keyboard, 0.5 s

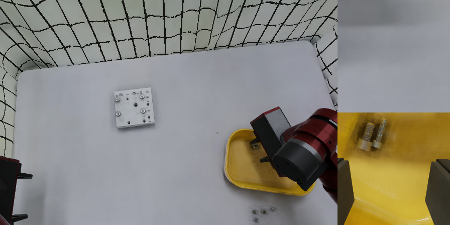R 276 648 100, 0 100 0, 40 0 -92, 44. L -322 589 -19, 0 100 0, -5 0 100, 78. Camera 720, 3 95 30, 100 -3 0

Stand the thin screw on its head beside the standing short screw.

R> d20 f17 w7 e15 x33
